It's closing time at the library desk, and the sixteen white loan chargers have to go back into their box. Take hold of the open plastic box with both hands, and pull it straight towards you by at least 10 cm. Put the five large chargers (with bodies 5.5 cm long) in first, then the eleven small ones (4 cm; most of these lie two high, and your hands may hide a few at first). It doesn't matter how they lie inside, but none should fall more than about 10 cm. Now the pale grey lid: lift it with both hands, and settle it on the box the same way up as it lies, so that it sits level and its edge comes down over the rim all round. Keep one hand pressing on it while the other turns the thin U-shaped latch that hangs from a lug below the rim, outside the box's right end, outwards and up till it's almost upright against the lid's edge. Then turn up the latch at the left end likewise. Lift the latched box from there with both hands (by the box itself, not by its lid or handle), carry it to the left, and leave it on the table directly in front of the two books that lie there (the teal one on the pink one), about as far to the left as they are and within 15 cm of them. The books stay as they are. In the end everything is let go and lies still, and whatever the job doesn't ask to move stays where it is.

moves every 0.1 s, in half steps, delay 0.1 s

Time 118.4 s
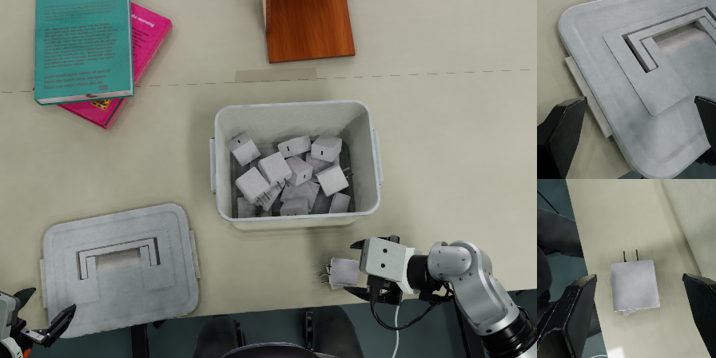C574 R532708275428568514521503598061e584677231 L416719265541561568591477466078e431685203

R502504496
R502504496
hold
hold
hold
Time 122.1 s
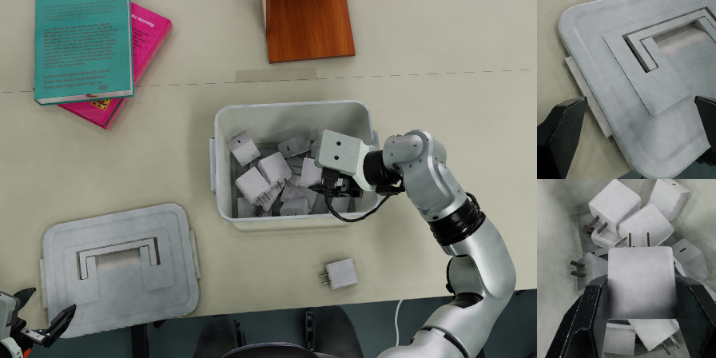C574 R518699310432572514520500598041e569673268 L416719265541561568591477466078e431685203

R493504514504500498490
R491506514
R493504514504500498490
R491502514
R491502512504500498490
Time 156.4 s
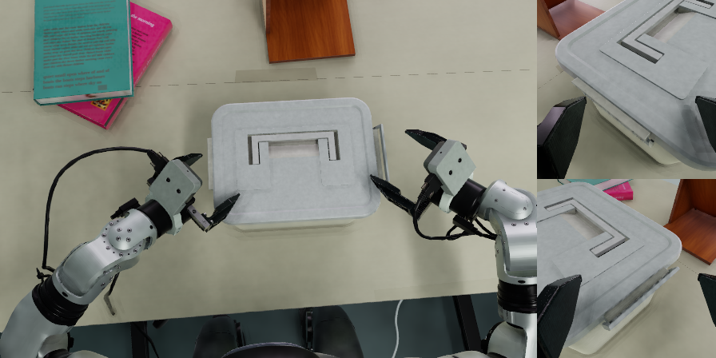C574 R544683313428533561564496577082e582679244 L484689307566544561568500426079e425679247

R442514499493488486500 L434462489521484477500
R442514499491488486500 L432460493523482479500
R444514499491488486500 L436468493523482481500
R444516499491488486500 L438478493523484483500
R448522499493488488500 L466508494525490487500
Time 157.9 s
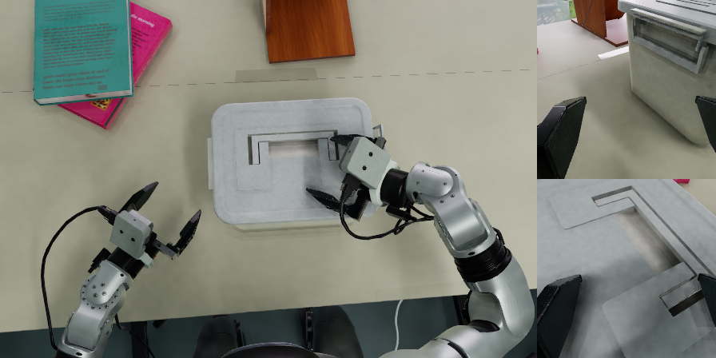C574 R520690311423548542545494589082e576678257 L467702302556517581583497444079e430694220

R509508510 L526490499504504496500
R510508508 L526492497504504498500e510514505
R510510508 L526492499504502498500
R510510508 L522490499506502498500
R510510508 L516488497504504498500
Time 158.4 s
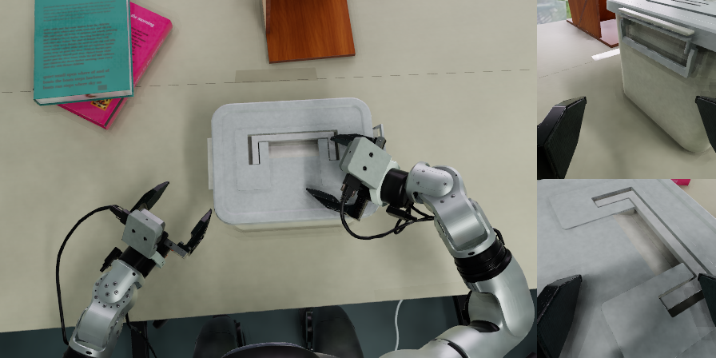C574 R520690311423548542544493589082e576678257 L471702302556517581583497444079e431696221

R510510508498506498500 L512488497504504496500
R510510508498506498500 L510486497504504496500
R510508506498504496500 L508486498506504496500
R508508506 L508486498506504496500
R508508504 L506486498504502496500
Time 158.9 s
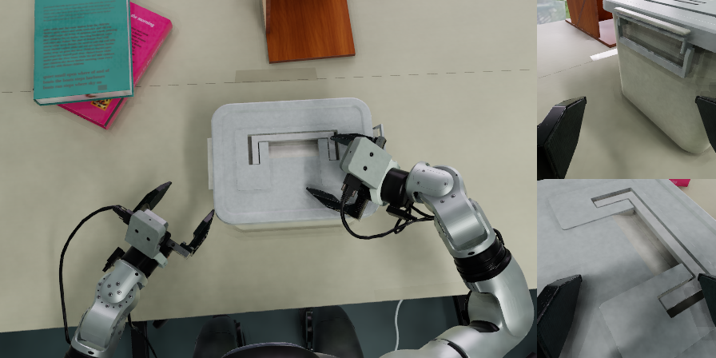C574 R520690312423547542544493589082e576678257 L472702302556517581583498444079e431697221

R506508504 L504492498
R506508502 L504496498
R506508502
R506508502
R506508502
R506508502 L506500508
R506508502 L511500519
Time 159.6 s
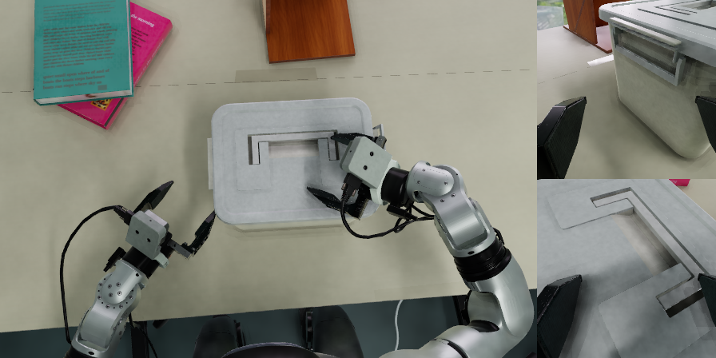C574 R520690312423548542544493589082e576678257 L473701302557515581582498443079e431697221

R508508502 L513502521
R508508502 L507510516
R508508502 L501510514
R508508502 L501508514
R508508502 L501506512
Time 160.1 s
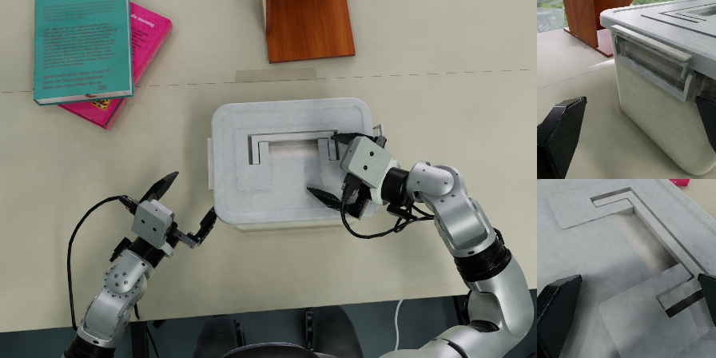C574 R520690312423548542544492589082e576678257 L475700306557514581582497443079e432698225

R508508500 L501504512
R508508500 L499504510
R506508500 L495504510
R506510500 L490502509
R506508500 L484502509
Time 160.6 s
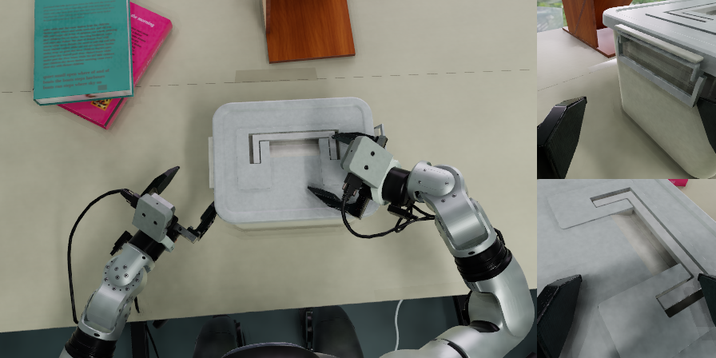C574 R520690312423547543544492589082e577678257 L475701308558515580581497442078e432699228

R506508500 L478500509
R506508500 L472498509
R504508500 L470492508
R504506500 L468488508
R504506500 L468482506
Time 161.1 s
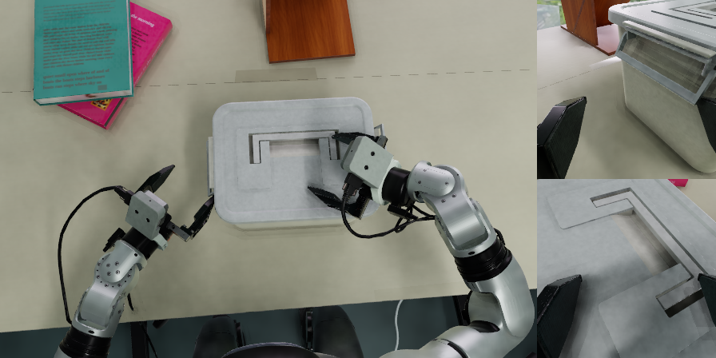C574 R520690312423547543544492589082e577678257 L472701308559516579580497441079e431698228

R504508500 L470478504
R504508500 L476476505
R504508500 L484476503
R504508500 L492474502
R504506500 L496472502
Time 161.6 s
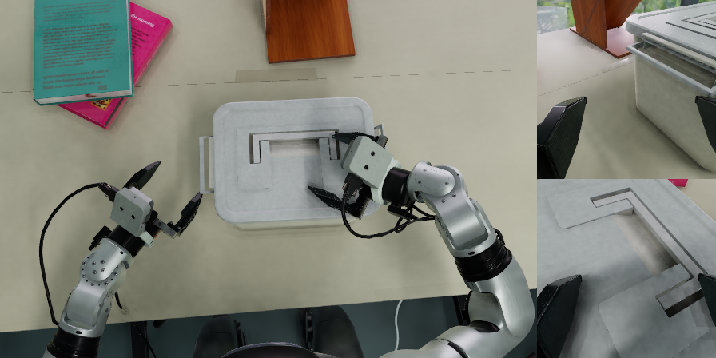C574 R520690312423547543545492589082e577678257 L468697309558516580581496442079e429695228

R504508500 L498478502
R504506500 L500480502
R504506500 L502480502
R504508500 L502482502
R504508500 L504486502
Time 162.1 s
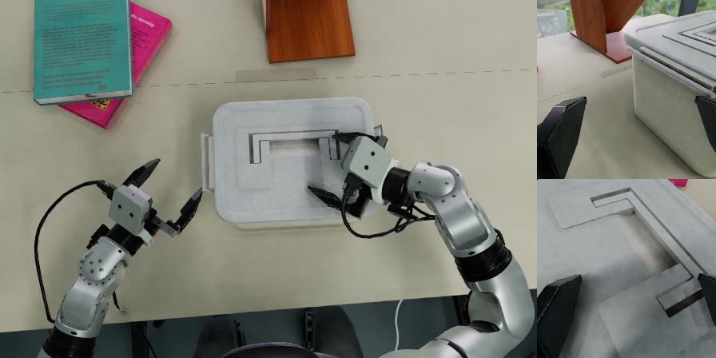C574 R520690312423547543545492589082e577678257 L468694309558515580582496442079e429694228

R504508500 L504488502
R504506500 L504490502
R504506500 L504492502
R504508498 L502492502
R504508498 L502494500
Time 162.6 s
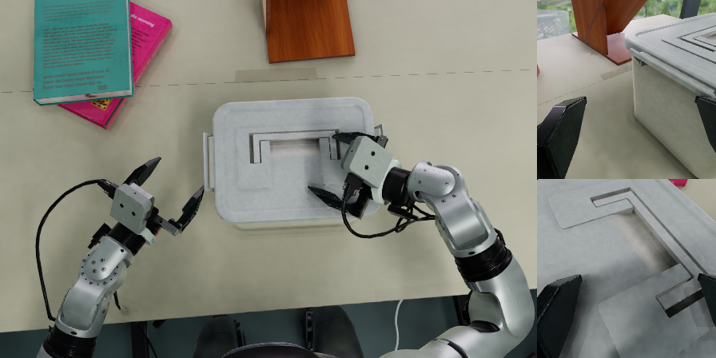C574 R520690312423547543545492589082e577678257 L469693309557516581582497443079e428694229

R504506500 L502494500
R504508500 L502494500
R504508500 L502496500
R502506500 L500496500
R502506500
R504508500
R504508500
R502506498 L502498500
R502508498
R502508500 L502498500
R504508500 L504498500
R504508500
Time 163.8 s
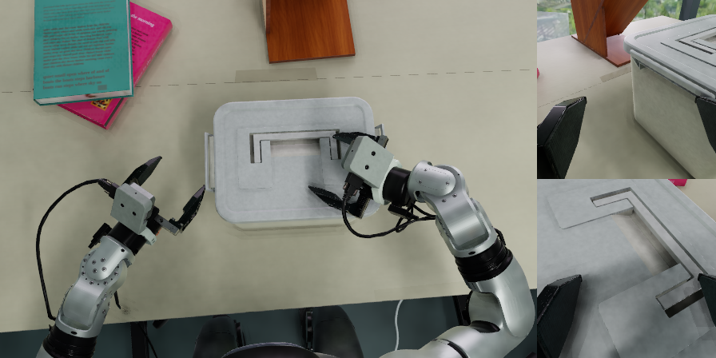C574 R521690312423548543545492589082e577678257 L470692309557515581582497443079e428694229

R502508500
R502508500
R502508500
R502508498
R502508498
R502508500
R502508500
R502508500
R502508498 L494502500
R502508500 L490502499
R500496498 L486498497493502486500
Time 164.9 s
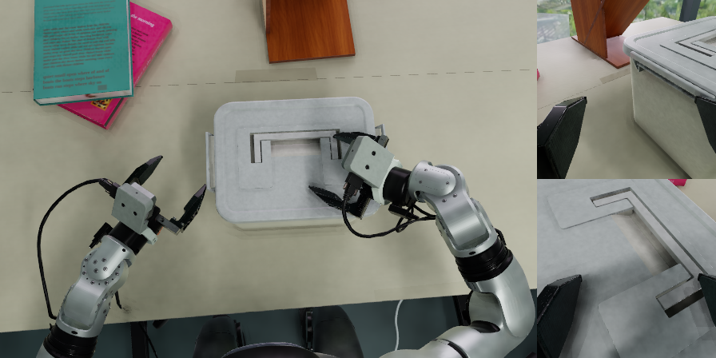C574 R521690312423548543545492589082e577678257 L470692309557515581582497443078e428694230

R498484498 L484492495487504471500
R520468497496506506500 L480492497486502467500
R544450498497508512500 L478496499485500471500
R536450498501504514500 L482500501489500483500
R542460500503506522500 L484500501489500483500
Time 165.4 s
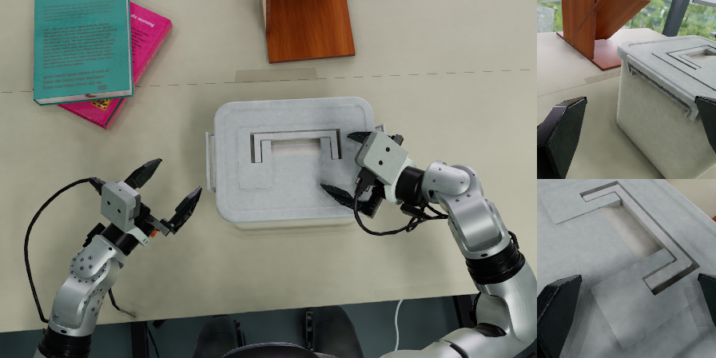C574 R526687312426550545550496586082e578676255 L469690308563510577577478440078e429694229

R552474499501508528500 L486502501487500481500
R570472504502514534500 L492502502485500477500
R572464506504514536500 L500504504485502477500
R566468505504514536500 L504504504485502477500
R556478503500512538500 L506506504483502477500
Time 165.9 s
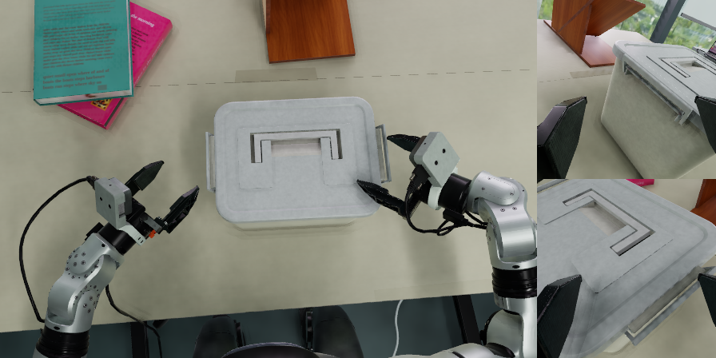C574 R541686312423538551559511580082e581678248 L469689308567507574570461440078e429695229

R534486502492510540500 L508510504481502477500
R518492503488508541500 L506510506481502477500
R506496500484506541500 L506510506483502477500
R502502500480504541500 L506512504481502477500
R502502500480504541500 L506510504483502477500
